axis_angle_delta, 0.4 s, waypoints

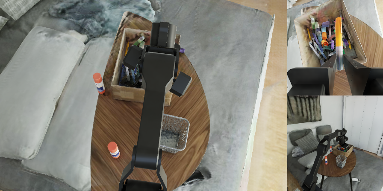R 541 29 159, 47 7 -88, -28 -93 -22, 11. Camera 152 0 811, 43 7 -90, 17 -98 0

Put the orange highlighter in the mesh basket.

position: -3.7 -1.6 3.3; rotation: 0.48 -0.01 -0.88 48.8; gripper: 0.4
